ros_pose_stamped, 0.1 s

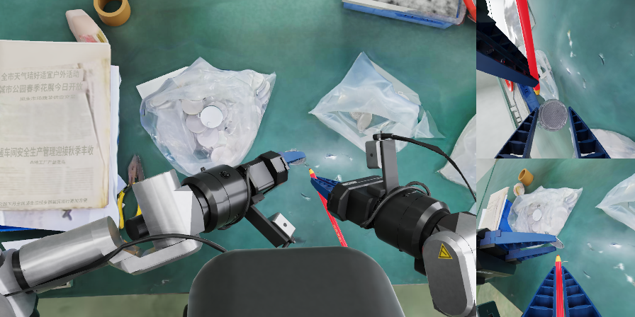R 279 -135 132, 46 59 -66, 21 -80 -57, 7. L 320 -92 115, 36 -72 -59, -26 53 -81, 41. Camera 129 7 1117, 20 -1 -98, -4 -100 0
right_pose: {position: {x: 0.2789, y: -0.1353, z: 0.1316}, orientation: {x: -0.911, y: -0.025, z: -0.261, w: 0.319}}
right_gripper: {position: 0.0071}
left_pose: {position: {x: 0.3203, y: -0.0921, z: 0.1151}, orientation: {x: -0.203, y: 0.869, z: -0.440, w: 0.103}}
left_gripper: {position: 0.0408}

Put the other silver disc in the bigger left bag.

right_pose: {position: {x: 0.2883, y: -0.1515, z: 0.1012}, orientation: {x: -0.918, y: -0.045, z: -0.295, w: 0.262}}
right_gripper: {position: 0.0000}
left_pose: {position: {x: 0.3204, y: -0.0921, z: 0.1152}, orientation: {x: -0.204, y: 0.868, z: -0.440, w: 0.103}}
left_gripper: {position: 0.0298}
